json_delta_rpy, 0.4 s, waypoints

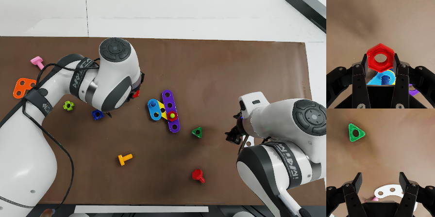R 490 -273 131, 0 0 -100, 87 -50 0, 74. L 635 124 83, -3 3 -100, 83 -55 -5, 44. Camera 459 14 760, 15 -2 -99, 0 -100 2

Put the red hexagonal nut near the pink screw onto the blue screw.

{"right": {"position": {"x": 0.7, "y": 0.2, "z": 0.0}, "rotation": {"roll": -0.1, "pitch": -0.2, "yaw": 0.6}}, "left": {"position": {"x": -29.3, "y": -55.9, "z": 13.8}, "rotation": {"roll": -1.9, "pitch": -1.4, "yaw": 2.8}, "grip": 0.05}}
